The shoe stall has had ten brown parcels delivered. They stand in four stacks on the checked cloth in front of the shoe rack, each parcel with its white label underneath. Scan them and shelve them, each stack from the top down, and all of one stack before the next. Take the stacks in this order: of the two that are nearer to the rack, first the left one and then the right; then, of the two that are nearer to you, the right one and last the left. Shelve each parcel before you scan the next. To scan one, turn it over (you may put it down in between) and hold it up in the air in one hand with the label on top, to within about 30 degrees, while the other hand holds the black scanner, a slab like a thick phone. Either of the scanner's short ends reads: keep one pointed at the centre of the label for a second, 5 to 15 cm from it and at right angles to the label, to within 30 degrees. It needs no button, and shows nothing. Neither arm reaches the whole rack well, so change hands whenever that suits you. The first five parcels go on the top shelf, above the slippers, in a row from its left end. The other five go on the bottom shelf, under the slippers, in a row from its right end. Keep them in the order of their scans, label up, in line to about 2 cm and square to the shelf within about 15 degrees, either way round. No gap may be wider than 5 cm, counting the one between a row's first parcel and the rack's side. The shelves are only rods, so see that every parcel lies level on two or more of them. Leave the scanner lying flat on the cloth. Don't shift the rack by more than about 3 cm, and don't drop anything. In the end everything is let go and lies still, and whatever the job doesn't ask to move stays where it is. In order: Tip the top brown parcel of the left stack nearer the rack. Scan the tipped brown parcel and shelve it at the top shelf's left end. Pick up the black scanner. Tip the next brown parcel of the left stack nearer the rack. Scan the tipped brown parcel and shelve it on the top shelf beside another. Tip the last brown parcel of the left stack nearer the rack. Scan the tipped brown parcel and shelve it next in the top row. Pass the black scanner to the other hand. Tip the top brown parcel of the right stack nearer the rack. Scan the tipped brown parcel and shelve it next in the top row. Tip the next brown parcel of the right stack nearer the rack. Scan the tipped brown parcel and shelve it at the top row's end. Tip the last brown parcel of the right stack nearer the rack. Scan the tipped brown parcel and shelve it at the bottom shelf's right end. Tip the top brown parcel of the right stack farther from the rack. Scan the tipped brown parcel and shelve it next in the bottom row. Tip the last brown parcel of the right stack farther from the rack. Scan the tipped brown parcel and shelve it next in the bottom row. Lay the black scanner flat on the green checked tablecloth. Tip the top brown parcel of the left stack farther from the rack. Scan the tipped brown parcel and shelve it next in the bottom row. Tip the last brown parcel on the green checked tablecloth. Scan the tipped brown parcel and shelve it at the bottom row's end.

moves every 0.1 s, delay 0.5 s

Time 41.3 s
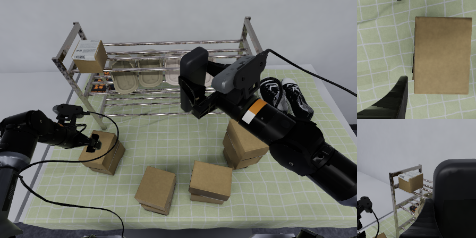C555 R504568331431501573573499569062 L418642327507594532598499480099

L500511504495500501500
L500524507490499502500
L500533509487499503500
L500525506490500503500
L499523505491500503500
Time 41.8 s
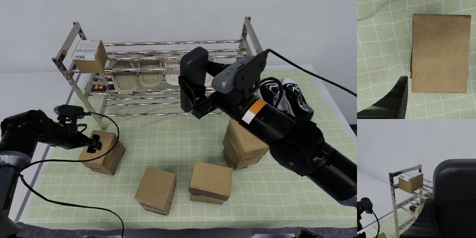C555 R504568331431501573573499569062 L418642327508595531598498480099

L499521504493500503500
L499522504493500503500
L499520503494500503500
L499517503496500503500
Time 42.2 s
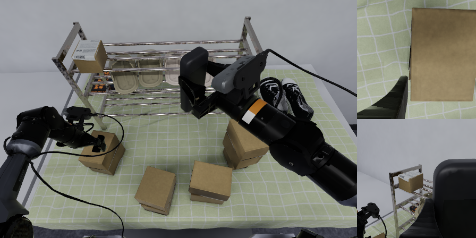C555 R504568331431501573573499569062 L419652329507598518598497481099

L498514503497500503500
L498512502
L499511501498501502500
L499508501
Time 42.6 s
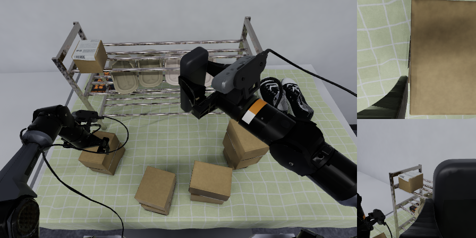C555 R504568331431501573573499569062 L419658329505599509598497482099

L499508501
L499509501499501502500
L499510501
L499507501
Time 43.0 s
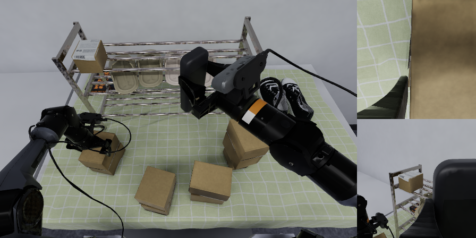C555 R504568331431501573573499569062 L419662330504600505598497482099

L499504501
L499503501
L499502501
L499502501
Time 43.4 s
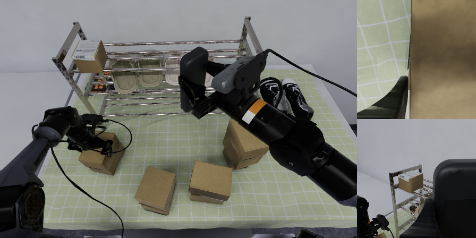C555 R504568331431501573573499569062 L419664330503600503598497482099

L499502501
hold
hold
hold
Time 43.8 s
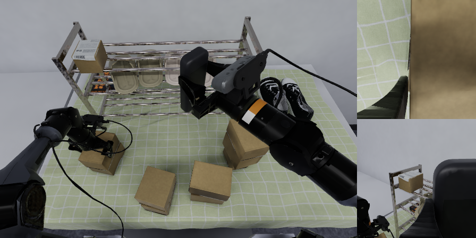C555 R504568331431501573573499569062 L419665330503600503598498482099

hold
L501500500499500500495
L501500500499500500495
L500500500500500500495
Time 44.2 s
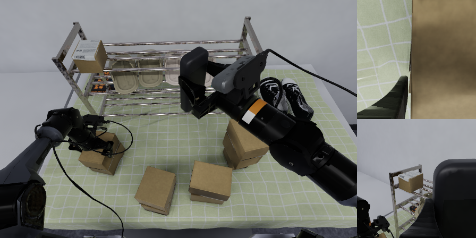C555 R504568331431501573573499569062 L419665330502600504598499481099

L500499500500500500495
L500499500500500500495
L500499500500500500495
L500499500500500500495
L500499500500500500495
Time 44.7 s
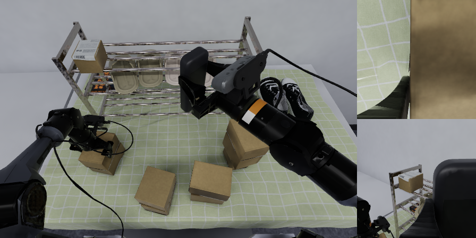C555 R504568331431501573573499569062 L419666330502600503598499481093

L500499500500500500495
L500499500500500500495
L500499500500499500495
L500499500500500500495
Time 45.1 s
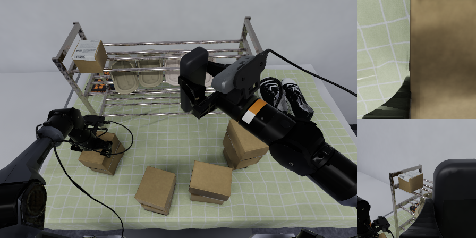C555 R504568331431501573573499569062 L419666330502600503598499481086

L500499500500500500495
L500499501500500500495
L500499501500500500508
L500494501502500500500
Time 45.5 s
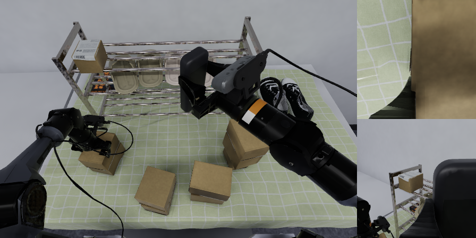C555 R504568331431501573573499569062 L419666330502600503598499481081

L500488501504500499500
L500477502509499498500
L500467502515499498500
L500468503520497497500
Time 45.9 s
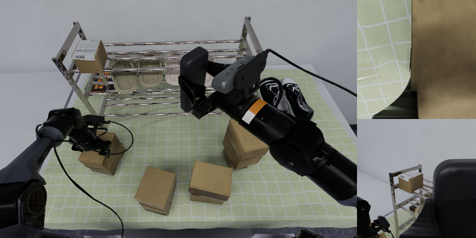C555 R504568331431501573573499569062 L419666330502600503598499481079

L501476503522496498500
L500487506523494498500
L500492509524492498500
L499494510525491499500
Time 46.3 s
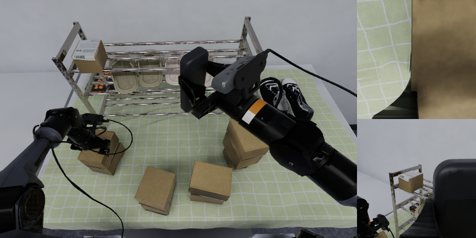C555 R504568331431501573573499569062 L419661330502599510598499482079

L499494511526490499500
L498493512526490499500
L498492512526490499500
L498492513527490499500
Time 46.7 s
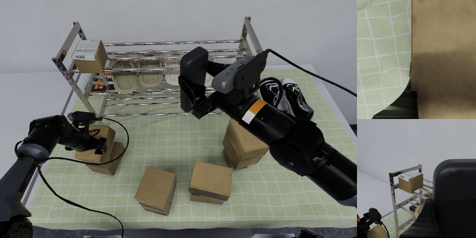C555 R504568331431501573573499569062 L419656330504595532599501487079

L497491513527491499500
L496492513528493500500
L495492513528494502500
L499492513528497502500
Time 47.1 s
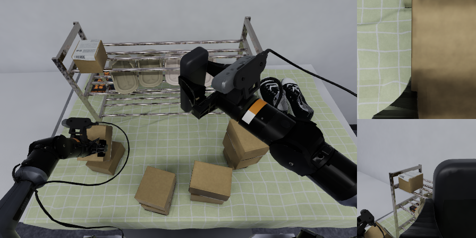C555 R504568331431501573573499569062 L419656332500584554600502498079

L501490512529500502500
L503490511528501501500
L505491511527502501500
L502493509525501502500
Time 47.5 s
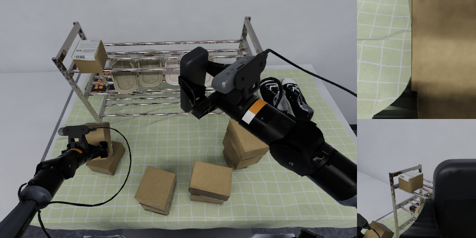C555 R504568331431501573573499569062 L419658334495568573600500507079

L500493508524500502500
L499498506519500502500
L499502504515499502500
L498506500510499502500
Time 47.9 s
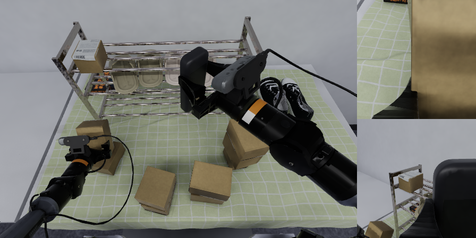C555 R504568331431501573573499569062 L419658337494547588600500507079

L498506497506499501500
L498507496503499501500
L499508493
L499510491498499500500
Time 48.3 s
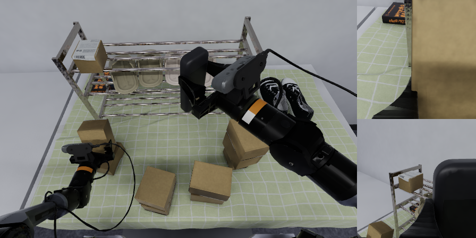C555 R504568331431501573573499569062 L420661339495531595600499506079

L499511489497499500500
L499513487496499500500
L499513486495499500500
L499514486494499500500
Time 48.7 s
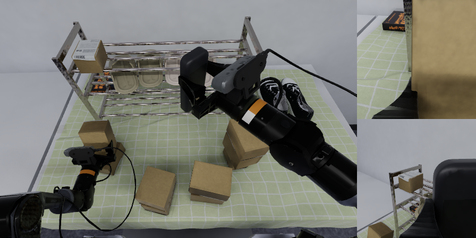C555 R504568331431501573573499569062 L420662339494524597600500506079

L499513488494499500500
L499513488495499500500
L499513489495499500500
L499512490495499500500
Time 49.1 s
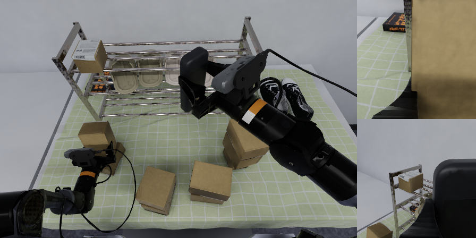C555 R504568331431501573573499569062 L420662338494524597600500506079

L499512491495499500500
L499512491495499500500
L499510492495500500500
L499509494496500500500
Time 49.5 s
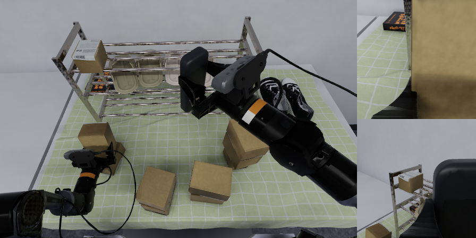C555 R504568331431501573573499569062 L420663337494524597600500506080

L499508496496500500500
L499506497
L499505498
L499504499
